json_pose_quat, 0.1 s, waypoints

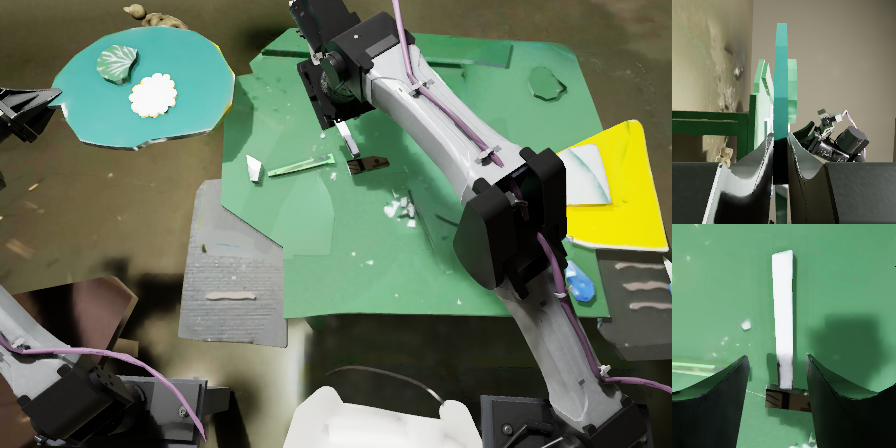R 456 27 42, 37 19 -91, 45 -89 -1, 43. L 479 506 41, 81 -58 -3, 4 0 100, 9. Camera 57 -5 714, 31 4 -95, 5 -100 -3
{"right": {"position": [0.456, 0.027, 0.042], "rotation": [0.052, -0.951, -0.224, -0.207], "gripper": 0.043}, "left": {"position": [0.479, 0.506, 0.041], "rotation": [0.623, 0.635, 0.335, 0.311], "gripper": 0.009}}

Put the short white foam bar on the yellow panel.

{"right": {"position": [0.458, 0.025, 0.037], "rotation": [0.047, -0.952, -0.219, -0.209]}, "left": {"position": [0.479, 0.506, 0.042], "rotation": [0.623, 0.633, 0.335, 0.316], "gripper": 0.000}}
